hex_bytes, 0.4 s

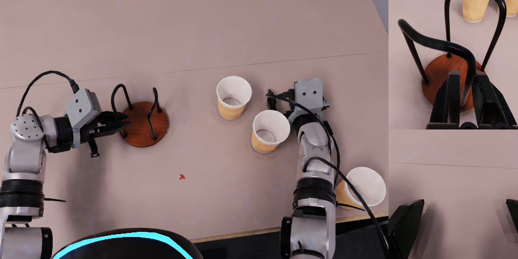R 211 659 379, -10 36 93, 99 -5 12, 82. L -137 605 282, 83 43 37, 42 -3 -91, 11. Camera 678, 0 92 40, 100 0 0

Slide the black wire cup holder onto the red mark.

8008008008008008000008077F87F58087F680BFFF
